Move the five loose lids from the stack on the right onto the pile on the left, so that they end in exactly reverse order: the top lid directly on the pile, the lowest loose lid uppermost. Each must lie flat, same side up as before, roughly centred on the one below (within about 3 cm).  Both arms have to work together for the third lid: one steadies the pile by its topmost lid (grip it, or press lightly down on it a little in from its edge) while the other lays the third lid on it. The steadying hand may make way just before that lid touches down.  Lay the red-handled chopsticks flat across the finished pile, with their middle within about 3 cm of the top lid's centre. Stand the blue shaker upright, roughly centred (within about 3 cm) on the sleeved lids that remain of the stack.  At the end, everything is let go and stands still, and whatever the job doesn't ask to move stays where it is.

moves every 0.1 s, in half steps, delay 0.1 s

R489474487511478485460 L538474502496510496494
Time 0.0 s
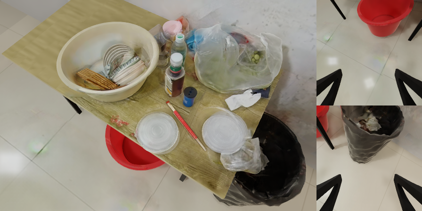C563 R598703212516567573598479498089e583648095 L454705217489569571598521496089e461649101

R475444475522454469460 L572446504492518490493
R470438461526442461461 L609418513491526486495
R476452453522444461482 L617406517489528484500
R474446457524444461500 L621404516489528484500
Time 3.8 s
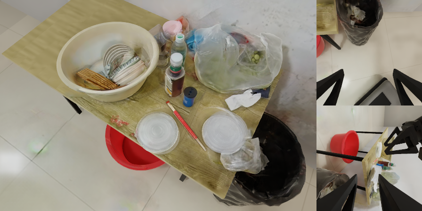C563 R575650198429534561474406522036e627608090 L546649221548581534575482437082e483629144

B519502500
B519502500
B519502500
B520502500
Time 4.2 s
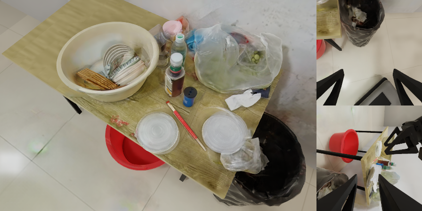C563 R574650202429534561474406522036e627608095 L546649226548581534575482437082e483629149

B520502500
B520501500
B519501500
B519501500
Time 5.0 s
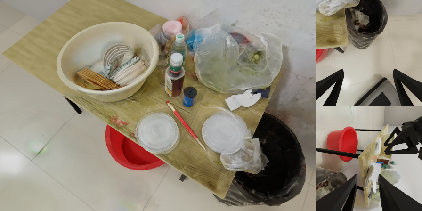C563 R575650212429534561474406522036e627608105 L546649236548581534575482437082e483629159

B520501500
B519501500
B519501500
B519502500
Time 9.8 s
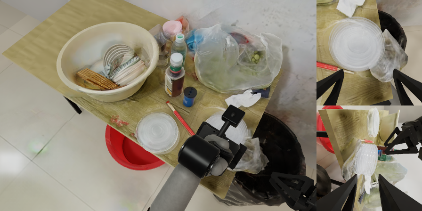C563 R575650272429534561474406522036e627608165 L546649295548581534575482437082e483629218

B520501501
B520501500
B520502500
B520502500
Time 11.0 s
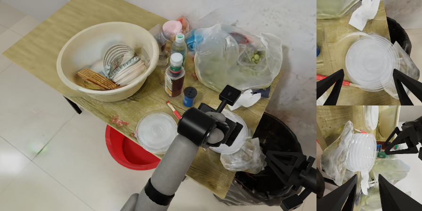C563 R575650287429534561474406522036e627608179 L546649310548581534575482437082e483629233

B520502500
B519502500
B519502500
B519501500
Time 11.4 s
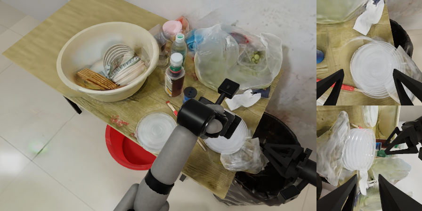C563 R575650292429534561474406522036e627608185 L546649315548581534575482437082e483629238

B519501500
B519501500
B519502500
B519502500
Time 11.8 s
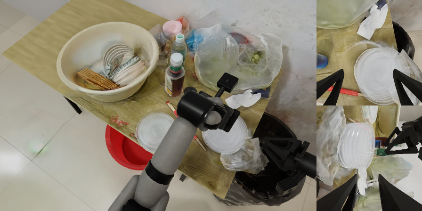C563 R575650297429534561474406522036e627608189 L546649320548581534575482437082e483629243

B520502500
B520502500
B520501500
B520501500
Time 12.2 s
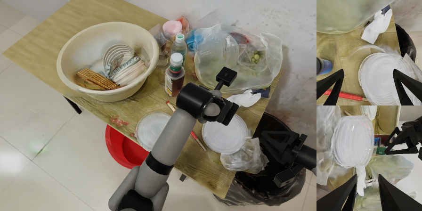C563 R575650302429534561474406522036e627608194 L546649325548581534575482437082e483629248

B514501500
B509501500
hold
hold
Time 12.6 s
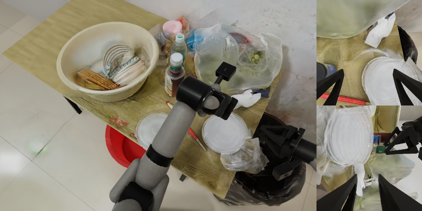C563 R575650305429534561474406522036e627608198 L546649329548581534575482437082e482629252

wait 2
R491510480500508500500 L502514466500518498500
R482518459500516500500 L504528432500536498500
R470540431494520500500 L499546440498532500500
R466564416488522503500 L490556468498518502500
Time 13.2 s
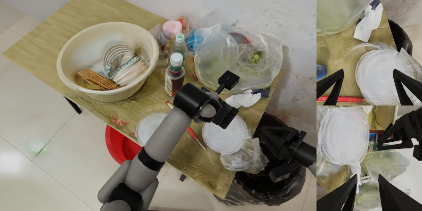C563 R573648303434532568474405519036e627609192 L548652321554580526565481426082e475630251

R465560438490522507500 L497532486500508502500
R466542470496520502500e463552448 L501514488
R472516507500510498500e484532493 L513502481e496500498
R477502523 L521500473e502506494
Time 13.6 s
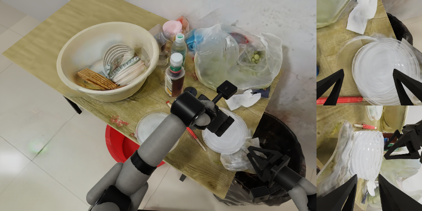C563 R565659292442535573479406528036e621619178 L547657318555581523561481423082e470630250

R497494526 L524502467
R505496514 L522500469
R506504504 L524500469
R506508502 L521502475
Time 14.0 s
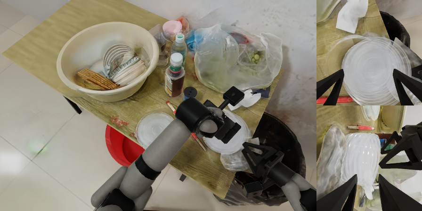C563 R563658295442533574479406526036e621621180 L551657312554581523561482423082e472632248

R506508502e494512494 L509502486e502504496
R506508502e494510494 L504504494e494500500
R504502502 L500504498
L498504502
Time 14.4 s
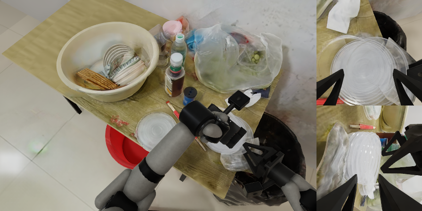C563 R563659295443534574479406527036e620621180 L554656309555580522560481422082e473633247

hold
hold
hold
hold
R500502504500500500465 L494470506
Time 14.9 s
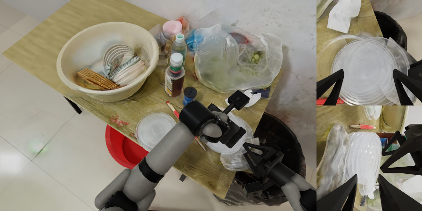C563 R563659295443534574479406527036e620621180 L553657310555581523560481423082e473633248

R498502506500500500465 L489436513
R498500504500500500480 L451426517506496498500
R498504500500500500487 L419430514512494497500
R498476500502500502488 L378478506510490503500
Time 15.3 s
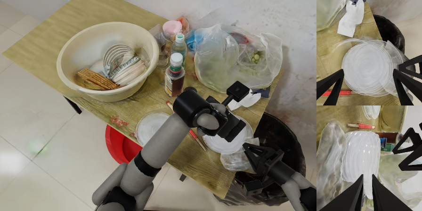C563 R563658296442534574479406527014e620622180 L548645311556579525560482423082e470630249

R496448502506500506488e485518481 L362512505510488505500
R464440506506500506490e485522491 L362522497508490504500
R432458502502500506491 L363522493508490502500
R400478505502498502492 L364518495508490502500
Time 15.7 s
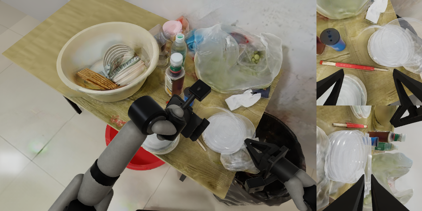C563 R560650297442531575481405525008e614627178 L522645313551578536567489427082e449627241

R393488516504502504495e199700494 L367522491508490502500e380446424
R373498523504506504492e165656519 L365524491508490504500e390438418
R351498528504506504492e213600529 L359522491508490506500
R342494534504506504492e281552531 L371524491506492504500
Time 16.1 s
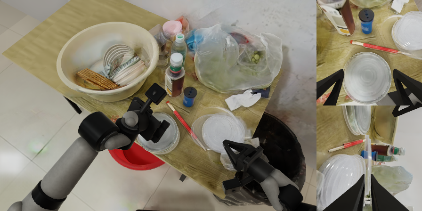C563 R543652297441532574479405524010e584650176 L494646315548574547573496432082e427619226

R349492530502506506492e361518523 L385530482504494502500
R433494518502506504492e462502508 L437526481e473480451
R450514511 L461526482496500500500
R458512504e508500504 L487514489e493496484
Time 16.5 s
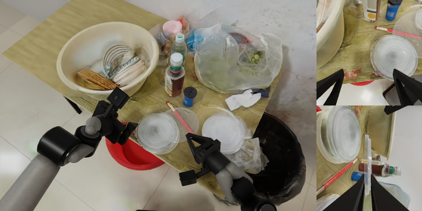C563 R518651302442529576482404523010e558656180 L473649314544573553577500436082e417612213

R474502497e524500505 L492506494e498498492
R464502510 L480508495500500500500
R456502504e507500512 L478504497e497502484
R472500497e520500509 L488508495e500504490
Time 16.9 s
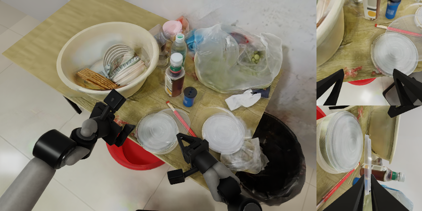C563 R509654302442530576482405524010e560656181 L469649314544572553577500436082e417612211

R480510509 L504508494
R474508503e513500513 L504506494e500500498
R482506497e523500511 L504504496e500500498
R476506507 L504504496
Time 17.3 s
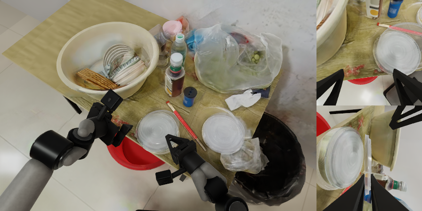C563 R504656302442530575482405524010e561656183 L468650313543573553577500437082e417612210

R468520504
R472534499
R500522504
R504506504
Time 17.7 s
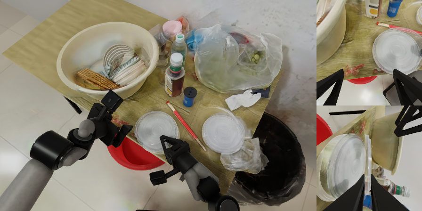C563 R499660302441530575481405524010e562656185 L468650313544573553577500436082e416612210

R506496504
R506498502
R506498502
R506498504
R504498504
hold
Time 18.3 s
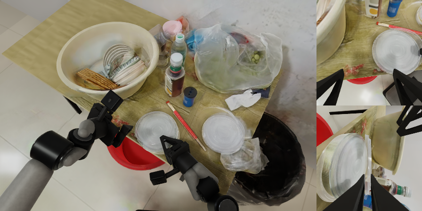C563 R499660303441530575482405523010e562656185 L468650313544573553577500436082e416612210

hold
hold
hold
R500502500500500500528
R500504500500500500528
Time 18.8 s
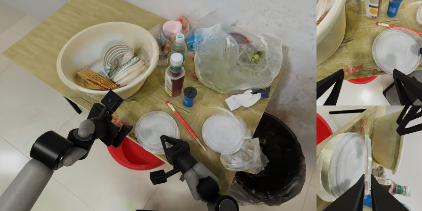C563 R499660303441530576482404523012e562656185 L468650313544573553577500436082e416612210

R506524496485500489522
R512540491471500479500
R521524475481498487500 L532500502498502500500
R526500463e536494468 L562502505496504500500
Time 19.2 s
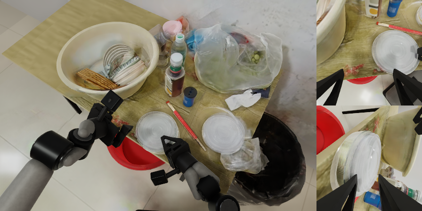C563 R501665302445542572474409534035e563656184 L470651312544573552577499436082e417612211

R544488456e552490460 L587492514496506500500e515490563
R554484453 L595480524498508500500e529502575
R585476468500500500500 L597478528498508502500
R601482477502496504500 L597480527498506500500
